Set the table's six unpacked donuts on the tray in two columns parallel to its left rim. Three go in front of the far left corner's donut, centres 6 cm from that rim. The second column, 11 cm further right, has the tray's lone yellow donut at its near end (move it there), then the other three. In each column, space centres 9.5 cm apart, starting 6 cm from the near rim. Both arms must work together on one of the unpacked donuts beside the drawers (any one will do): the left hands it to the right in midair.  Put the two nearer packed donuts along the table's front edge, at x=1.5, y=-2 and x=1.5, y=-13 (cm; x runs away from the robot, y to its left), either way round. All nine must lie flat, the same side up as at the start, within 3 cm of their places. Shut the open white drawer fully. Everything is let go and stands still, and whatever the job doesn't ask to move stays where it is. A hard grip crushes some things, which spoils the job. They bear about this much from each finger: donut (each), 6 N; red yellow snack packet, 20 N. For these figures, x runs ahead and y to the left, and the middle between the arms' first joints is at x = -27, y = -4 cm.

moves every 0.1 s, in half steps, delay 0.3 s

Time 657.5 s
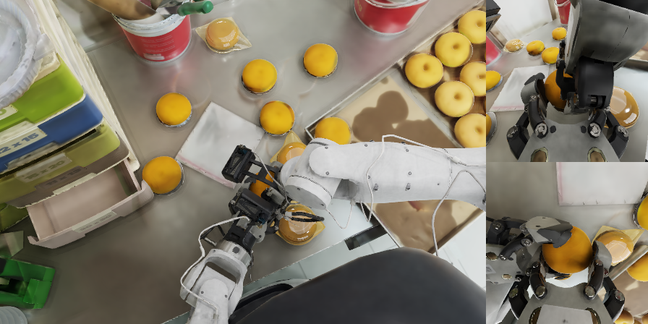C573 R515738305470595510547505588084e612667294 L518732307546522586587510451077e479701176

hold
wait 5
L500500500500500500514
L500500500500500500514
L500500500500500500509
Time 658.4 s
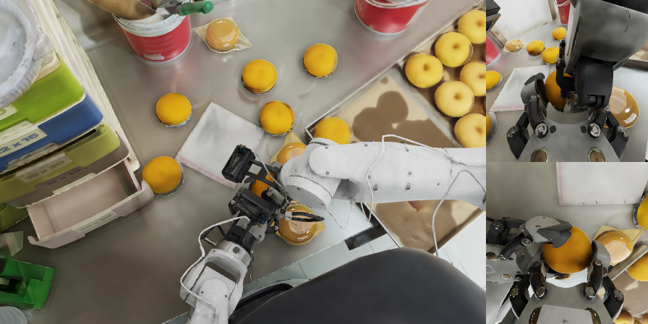C573 R515738305470595510547505588082e612667294 L518732307546522586587510451077e479701176

hold
hold
hold
hold
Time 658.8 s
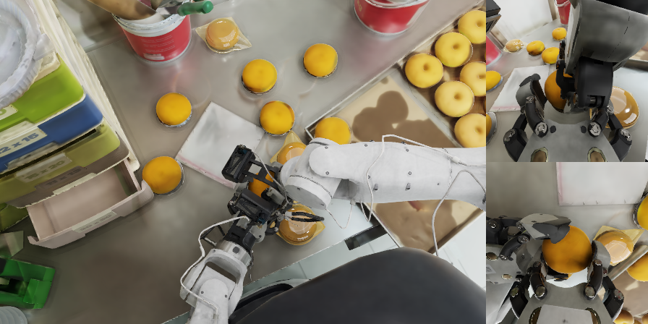C573 R515738305470595510547505588082e612667294 L518732307546522586587510451091e479701175

L487496478
L473494452
R511500517 L463498441
R523500534 L463496441
R543498547501500498500 L458492445
R553494545502496501500 L453492447497498501500
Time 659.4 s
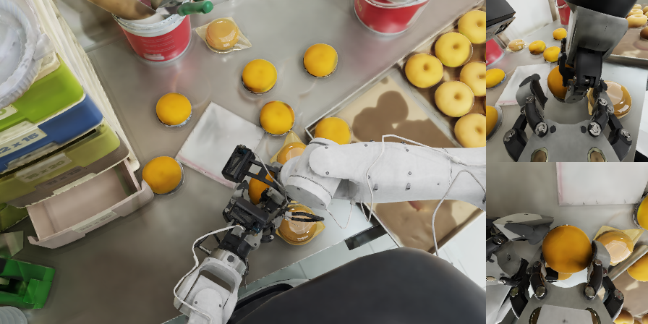C573 R516738305470595509545506589082e613666294 L514730300546522586587510451091e477700169

R562494536502494501500 L447490455495496502500
R568496526501492498500 L443488462493496501500
R565496518500490500500 L440484467495494502500
R565496518500490500500 L439484471495494502500
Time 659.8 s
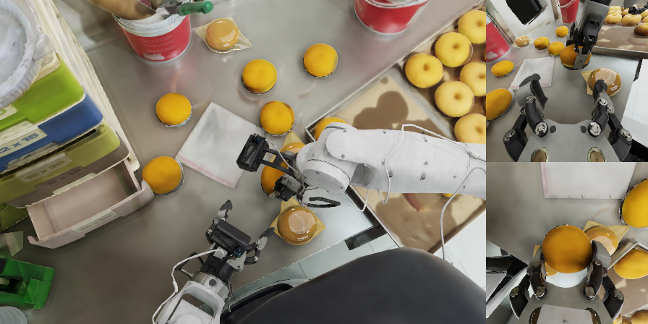C573 R526737313470595509542505591082e620663291 L505728290545523586587509452091e473697158

R569496519500492500500 L439486471493494501500
R567496518500492500500 L436486472495494502500
R569498519501490498500e540482471 L439484471495494502500
R567498518501490498500e536482469 L439486471493494501500
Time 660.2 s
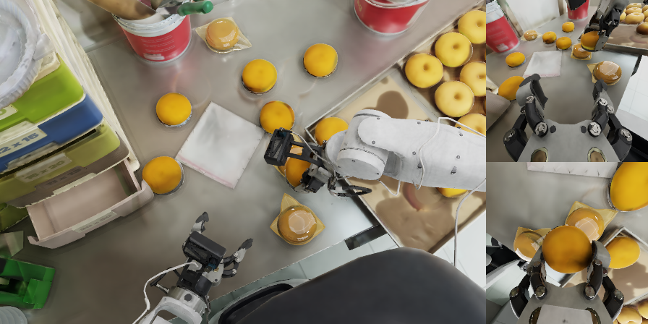C573 R539737316469595506534506594082e629657287 L493724284542526587589507455091e470693151

R570498520500492500500 L439484471495494502500
R570498520500492500500 L438486473495494502500
R570498520501492498500 L439486471493494501500e496484478
R569498519501492498500 L439484471493494501500e493484478
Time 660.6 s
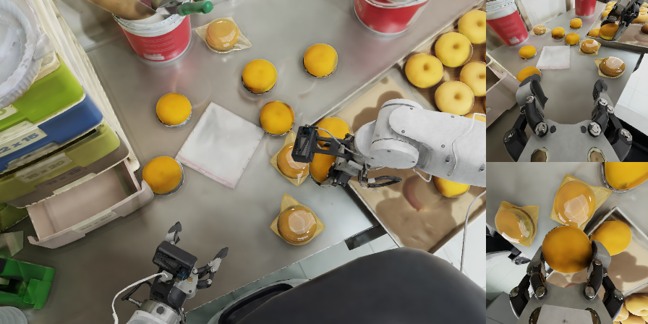C573 R551736319468595503525506597082e637652282 L481719279538529588591505458091e467690146

R566502520501492498500 L438482473495494502500
R562510520501492498500 L436484472494494504500
R545530514 L436486472494494504500
R532548507 L439486471495494502500
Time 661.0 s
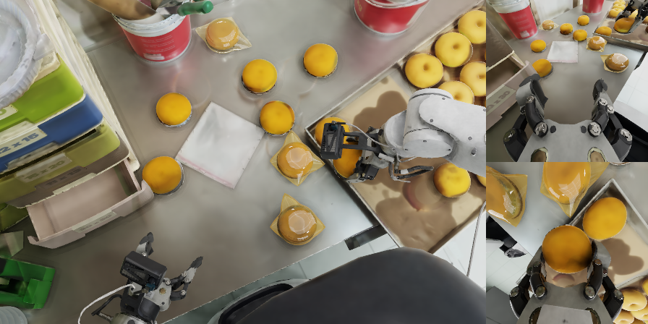C573 R564736322468595500517505598082e641648278 L469715273535532588592503462091e465687141

R516562499 L439486471493494501500
R508566497 L439486471493494501500e463470476
R504542497 L462492483496496503500e468474484
R504516497498500499511 L468494484495498504500
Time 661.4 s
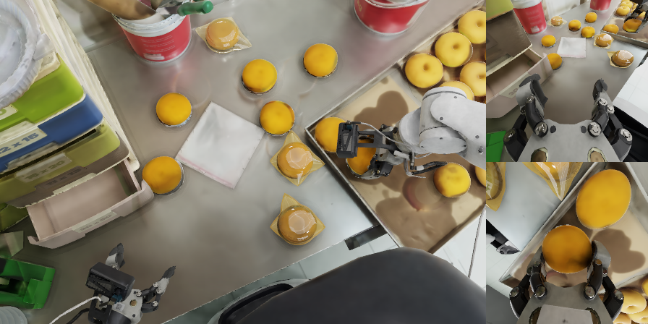C573 R571744324468595500515505599082e642648277 L457712268532536588594501466091e461683138

R501502503500500500511 L464490482496496500500
R502500501500500500508 L460492482495496502500
L477498488
L482498491e479482492
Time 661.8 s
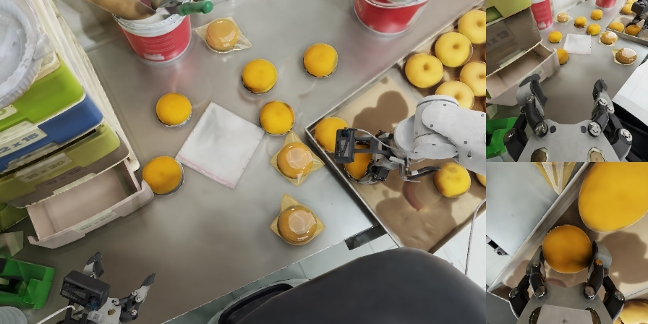C573 R571749324468595500515505599091e641650278 L449709265529538588595500469091e457679135

L482496491e479480489
L479498489497498501500
L482500491
L486502493
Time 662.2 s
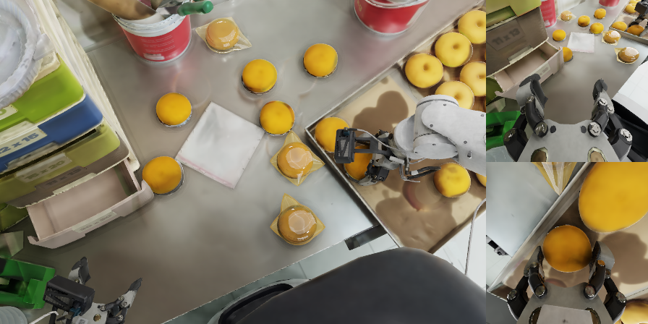C573 R571749324468595499515506599093e641650278 L445708263528539588595500469091e454677133

L488500494497498501500
L488500494e484484492
L488500494e482482491
L488502492
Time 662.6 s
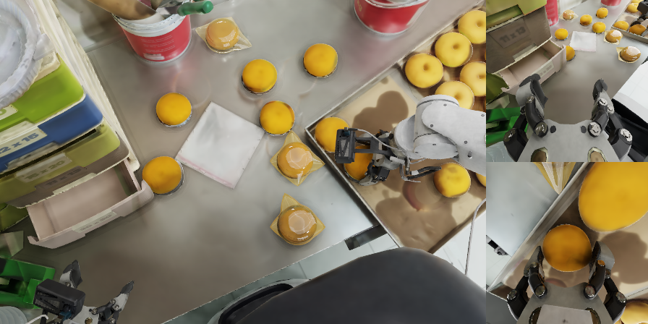C573 R571749324468595500515505599093e641650278 L442707261527539588596500471091e452675132

L494502495
L497502496
hold
hold
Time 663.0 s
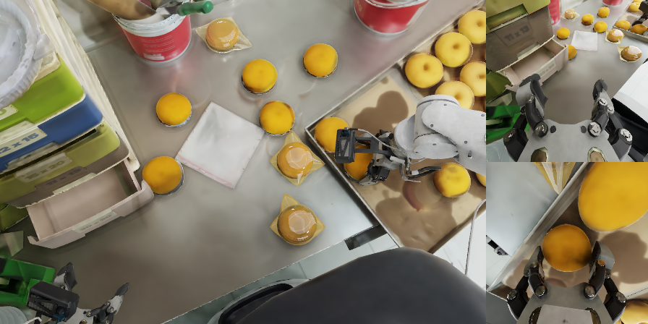C573 R571749324468595500515505599093e641650278 L440707261527540588596500471091e451673132

R500464500
R500428500
R499416506
R505426503
R529450497
